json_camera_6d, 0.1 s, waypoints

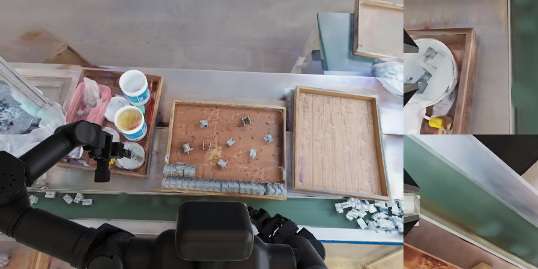R 185 313 1112, -41 -8 91, -48 -83 -29, 27. L -321 86 1153, 20 26 94, -98 4 20, 37. Camera 1227, 0 -36 -93
{"right": {"position": [0.185, 0.313, 1.112], "rotation": [-0.778, 0.551, -0.300, -0.478, -0.831, -0.285], "gripper": 0.027}, "left": {"position": [-0.321, 0.086, 1.153], "rotation": [-0.014, 0.964, -0.266, -0.980, 0.040, 0.197], "gripper": 0.037}}

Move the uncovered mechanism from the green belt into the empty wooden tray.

{"right": {"position": [0.233, 0.319, 1.095], "rotation": [-0.782, 0.560, -0.275, -0.491, -0.824, -0.282], "gripper": 0.000}, "left": {"position": [-0.321, 0.086, 1.154], "rotation": [-0.015, 0.962, -0.272, -0.979, 0.040, 0.197], "gripper": 0.038}}
